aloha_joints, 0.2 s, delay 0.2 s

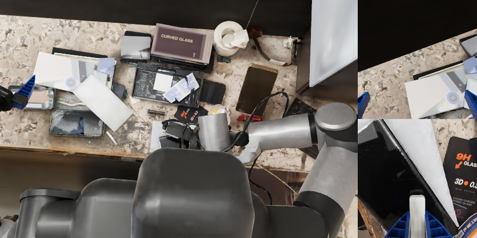R joints -61 -40 91 -117 140 -69 118, 230 -51 35, 13 15 -98, 96 -28 9, 15. L joints 12 29 49 -117 -103 -79 -44, 342 421 248, 77 -28 -57, -37 -93 -3, 102. Camera 85 -8 1331, 15 1 -99, 7 -100 0
[0.212, 0.498, 0.851, -2.048, -1.804, -1.374, -0.766, 1.00, -1.059, -0.690, 1.586, -2.051, 2.448, -1.210, 2.054, 0.15]

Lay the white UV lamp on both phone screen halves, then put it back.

[0.212, 0.498, 0.851, -2.048, -1.804, -1.374, -0.766, 1.00, -1.103, -0.881, 1.556, -2.305, 2.371, -1.245, 2.039, 0.00]
